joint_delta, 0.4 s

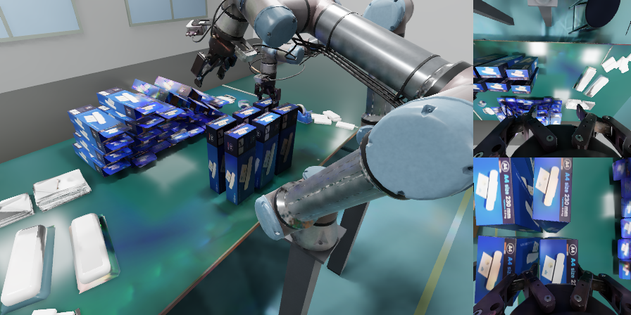R joints 90 -79 105 -117 -89 93, 532 -165 340, 0 0 -100, 100 -4 0, 81. L joints 73 -127 111 -103 -81 -16, 374 373 627, 50 2 -87, -2 100 0, 87. Camera -199 900 874, 55 -63 -56, -75 -66 0

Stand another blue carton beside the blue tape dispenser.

R502437459605500508506
